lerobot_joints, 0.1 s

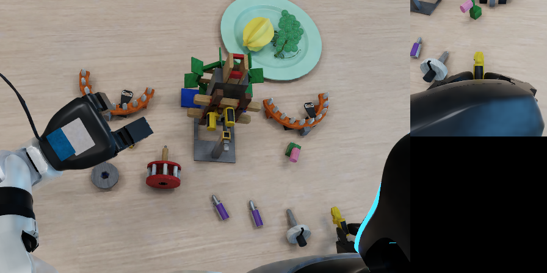R joints 18 -10 10 -40 20 58 -73, 130 -194 40, 68 26 -69, 29 -95 -7, 15, tips -33 75 131, -33 95 124, -59 42 53. L joints -26 68 -12 25 78 -52 87, 256 207 184, 35 -59 -73, -1 -78 62, 26, tips 25 66 118, 25 100 120, 54 44 49. Camera 6 210 728, 41 -20 -89, -6 -98 19
{"right_j1.pos": 18.1, "right_j2.pos": -10.0, "right_j3.pos": 10.3, "right_j4.pos": -39.9, "right_j5.pos": 19.7, "right_j6.pos": 58.1, "right_j7.pos": -73.4, "right_grip.pos": 15, "right_thumb_x.pos": -32.6, "right_thumb_y.pos": 75.0, "right_thumb_z.pos": 131.2, "right_index_x.pos": -33.0, "right_index_y.pos": 95.2, "right_index_z.pos": 124.2, "right_middle_x.pos": -59.2, "right_middle_y.pos": 42.2, "right_middle_z.pos": 53.2, "left_j1.pos": -26.5, "left_j2.pos": 67.8, "left_j3.pos": -12.2, "left_j4.pos": 25.4, "left_j5.pos": 77.6, "left_j6.pos": -52.1, "left_j7.pos": 86.6, "left_grip.pos": 28, "left_thumb_x.pos": 25.1, "left_thumb_y.pos": 66.3, "left_thumb_z.pos": 118.4, "left_index_x.pos": 25.5, "left_index_y.pos": 100.4, "left_index_z.pos": 120.5, "left_middle_x.pos": 54.4, "left_middle_y.pos": 44.3, "left_middle_z.pos": 48.7}

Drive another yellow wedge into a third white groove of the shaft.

{"right_j1.pos": 24.4, "right_j2.pos": -17.1, "right_j3.pos": 11.7, "right_j4.pos": -42.1, "right_j5.pos": 16.3, "right_j6.pos": 44.8, "right_j7.pos": -63.4, "right_grip.pos": 0, "right_thumb_x.pos": -32.6, "right_thumb_y.pos": 74.6, "right_thumb_z.pos": 131.3, "right_index_x.pos": -33.1, "right_index_y.pos": 95.4, "right_index_z.pos": 124.3, "right_middle_x.pos": -59.2, "right_middle_y.pos": 42.2, "right_middle_z.pos": 53.2, "left_j1.pos": -26.5, "left_j2.pos": 67.8, "left_j3.pos": -12.2, "left_j4.pos": 25.4, "left_j5.pos": 77.6, "left_j6.pos": -52.1, "left_j7.pos": 86.6, "left_grip.pos": 34, "left_thumb_x.pos": 25.0, "left_thumb_y.pos": 66.7, "left_thumb_z.pos": 118.3, "left_index_x.pos": 25.2, "left_index_y.pos": 99.5, "left_index_z.pos": 120.3, "left_middle_x.pos": 54.4, "left_middle_y.pos": 44.3, "left_middle_z.pos": 48.7}
